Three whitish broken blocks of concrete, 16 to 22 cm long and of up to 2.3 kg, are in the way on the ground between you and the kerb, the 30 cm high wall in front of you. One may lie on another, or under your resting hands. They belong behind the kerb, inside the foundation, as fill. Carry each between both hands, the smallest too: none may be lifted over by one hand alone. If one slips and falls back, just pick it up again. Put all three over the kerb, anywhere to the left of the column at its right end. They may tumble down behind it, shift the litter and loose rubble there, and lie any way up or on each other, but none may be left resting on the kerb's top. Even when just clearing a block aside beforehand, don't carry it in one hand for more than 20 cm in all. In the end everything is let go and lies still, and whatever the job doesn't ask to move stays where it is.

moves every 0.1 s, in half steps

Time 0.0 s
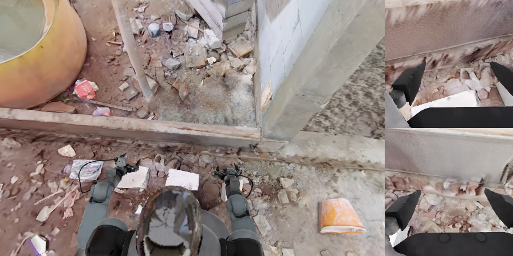C566 R549827339496557582600499506092e568772188 L416828350529557577594500465093e391768203

R504504499500492497500 L518504493497502500500
R507508496499484493500 L534506487494504500500
R517514496498478488500 L556508479493504498500
R517516496500472487500 L565510474492506496500
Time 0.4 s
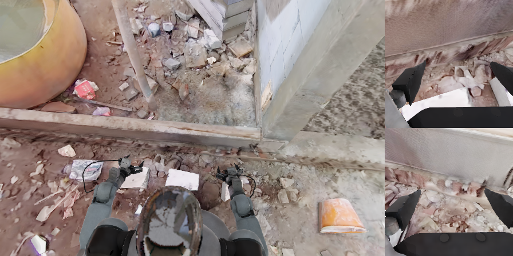C566 R549828338488557581598495519092e576769189 L423830347531560574593497463093e392768202

R519512497499478490500 L559510477492506496500
R520514496498478488500 L556508479493506498500
R517514496500472487500e570464524 L564510477492506499500e497498503
R517514496498478488500e561468522 L557506481493504498500e491498505
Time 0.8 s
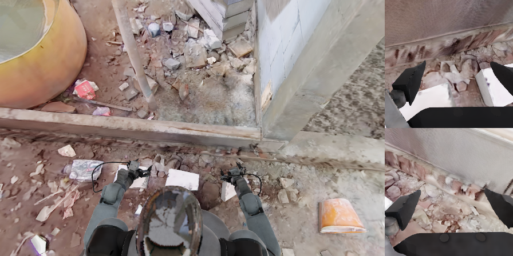C566 R552830337479559578593488534092e588764192 L433833343534563569592494460093e393768202

R516516494497478490500 L557504481493506498500
R510516494499472490500 L563508476490506498500
R519514497501476489500 L557506481493506498500
R518516493498476488500 L558506482495506497500
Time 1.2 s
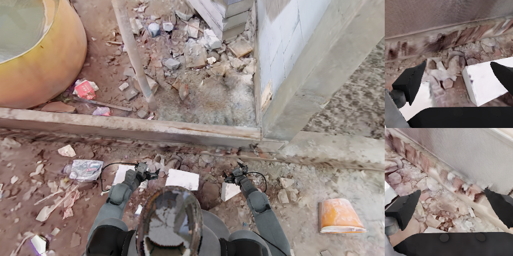C566 R555833336470561574585482549092e598758197 L445834338538567564590490457093e393769203

R516516494498472488500 L563508478493506498500e495504512
R519514497499478490500 L557506481493504498500e489502515
R517516496498478488500 L557506481493506498500
R515518493498474488500 L564508477492506496500
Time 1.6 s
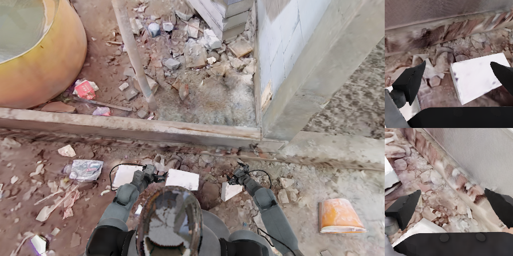C566 R557836335461565566571476566092e605753203 L458837333541570558588486455093e393771206

R517512499499478490500 L557506481493506498500
R517514496498478488500 L554506481493506498500e494506521
R516516494498472488500 L561508480493506498500e492508525
R519514497499476490500 L556508479493506498500
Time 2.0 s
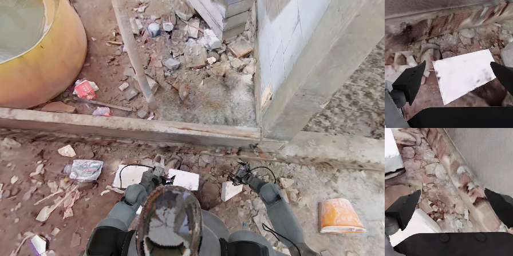C566 R560839334455568558556471578092e610750209 L469839328544573552586482452093e393772209

R521516498499478490500 L557508478492504496500
R516516494498474488500 L563510476490504498500
R519512497498478488500 L557508478493506498500e467500551
R517512499499478490500 L553510479494508500500
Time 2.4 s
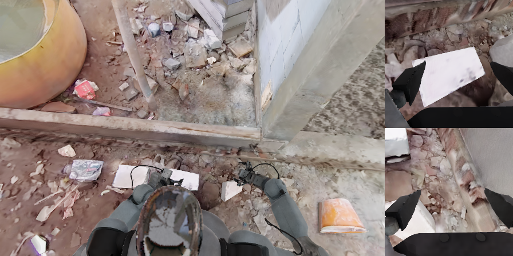C566 R563841333451572549539469586092e613748215 L481841324547575547584478451093e391774217

R516516494500472487500 L560514475492506499500
R517514496499478490500 L556512479490506498500e487506553
R517512499499478490500 L553512479492506499500e487506556
R518518493498472488500 L556514479492506499500
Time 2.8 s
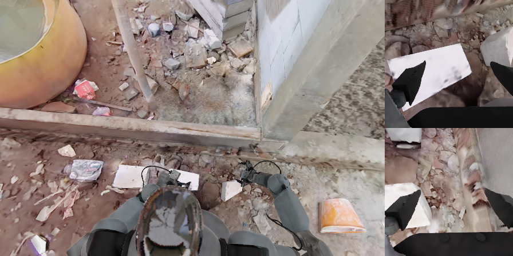C566 R565844331448576539520467592092e614748221 L493843319550577540582473450093e390776226

R517512499499478490500 L554510478493506498500
R518512500499478490500 L553512479493506498500
R516516494498472488500 L562514474490506498500e511512551
R514512498499478490500 L553512479493504498500e509510548
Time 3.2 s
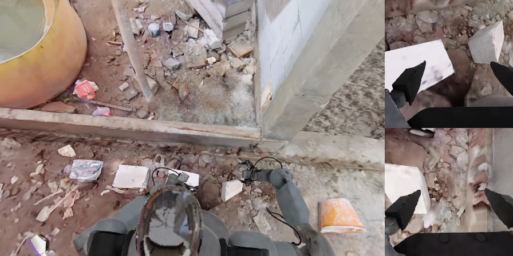C566 R569847330448580529500466594092e614749227 L504845314552578534580469448093e393778234

R512512498499478490500 L553510482494506500500
R513516494499474490500 L562514474490506498500
R513512500499478493500 L556510479492504496500e521512540
R514514498498478491488 L550514479492506499490e517508545
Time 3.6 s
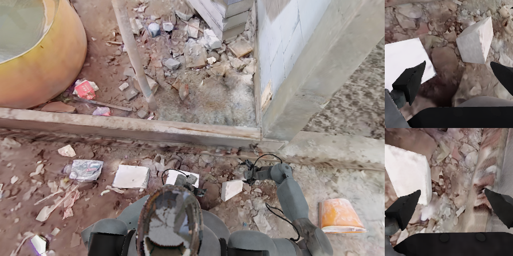C566 R571849329449584519482468593091e614750232 L516847310555579527577464447092e398781241

R515514496498474488488 L557514478492506499490
R512512498499478490491 L553510479493504498492
R512512498499478490500 L552514477492506499500e528508539
R513516494499472490500 L559516477490506501500e531508552
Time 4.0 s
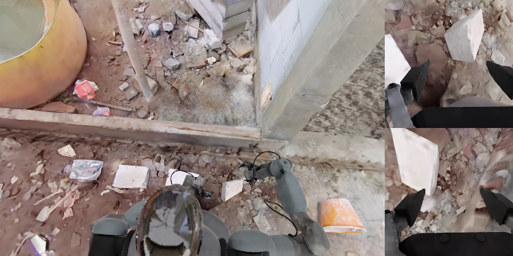C566 R574852328454588510463470588081e613751237 L527849305557580520575460447083e404784247

R510512497499478493500 L552510485494506500500
R512512498498478491500 L552512477493506498500
R515516496498472488500 L557516475490504498500
R510512499499478490500e502490530 L554512478492504499500e530502548
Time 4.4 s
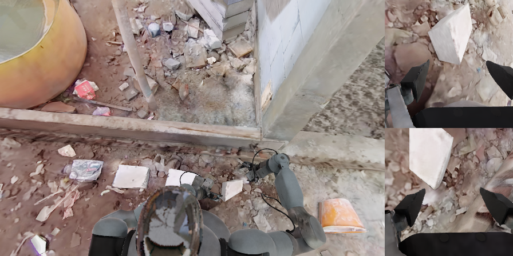C566 R577855327459591501446474580081e611752243 L539851300559580513572456447083e412786252

R510512497499480490500e506484529 L549514480492504499500e523496559
R516512494499476490500 L544514487494506500500
R513510497499480493500 L543512482494506500500
R506508498499486496500 L531510487
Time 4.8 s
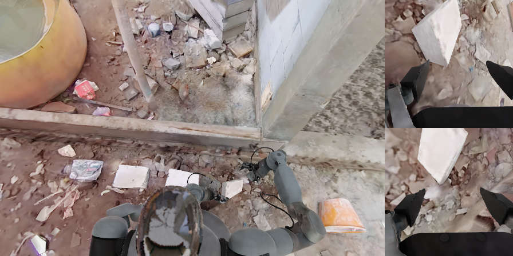C566 R579857326465593496433478571081e612750247 L548853297560580508570453446083e417786260

R505508496499488496500 L525508489496502501500e510490546
R509506498500490494500 L522508489e506486557
R512504498499490496500 L516506500500502500500
R506504498499492496500e512472524 L513508494
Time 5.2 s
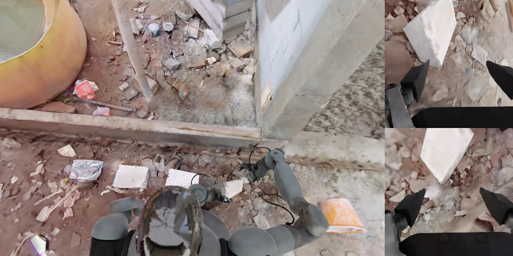C566 R580858326467594493428480566081e614746252 L552854295560580505569451447083e420784267

R510502497499494496500e506482516 L513504494497502500500e507488536
R505504496499494496500 L515504496e504484549
R504502499500494497500 L510506502
R504502499500494497500 L509508495498502501500
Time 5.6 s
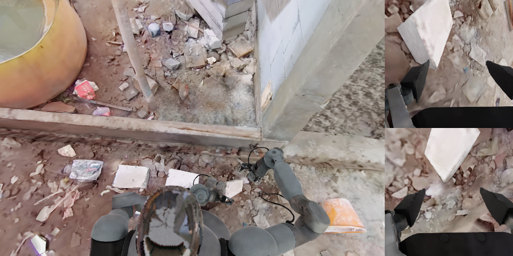C566 R581858326470595492425482563081e614743254 L555855294560580504569450447083e421783273

R503502497e506482516 L507502496e505490525
Re505486512 Le499490524
R504500499 L497502505
L497504500
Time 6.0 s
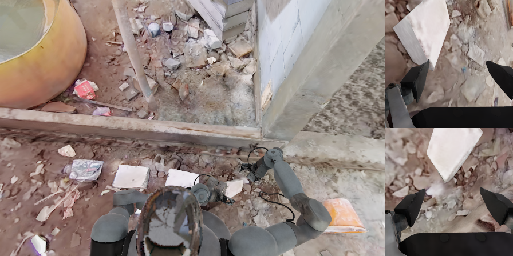C566 R581859326471595491424482563081e615741256 L556854293561580503568450447083e422782275

L497504500
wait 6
R493522501500500500494 L493530501500500500494
R487546500500500500494 L487558503500500500494
R483542496498500501492 L483552501500500503492
